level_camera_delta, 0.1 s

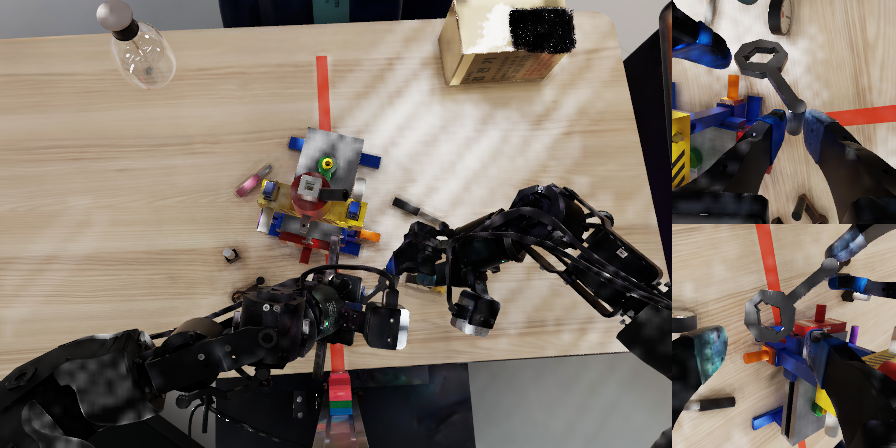R 97 619 71, -63 75 -19, -77 -62 13, 50. L 33 619 39, 45 87 18, -13 27 -95, 12. Camera 750, 1 98 22, 100 -1 0

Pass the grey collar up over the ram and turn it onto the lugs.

R513484506501501500501 L490504503500495494488
